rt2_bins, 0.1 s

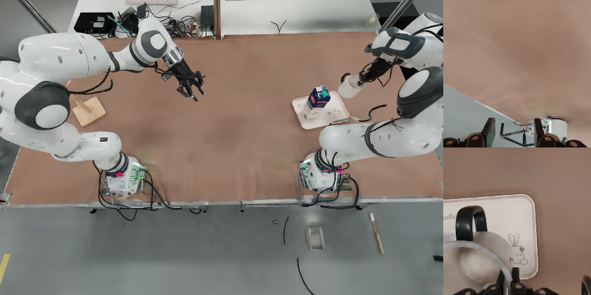R 364 -727 233, 3 7 -100, 18 -98 -6, 6. L 270 93 290, -43 -49 -75, 78 -62 -4, 42. Camera -297 -16 1061, 37 1 -93, -2 -100 -2

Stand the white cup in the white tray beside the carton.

0 128 128 113 127 129 129 255 128 128 128 128 128 128 128
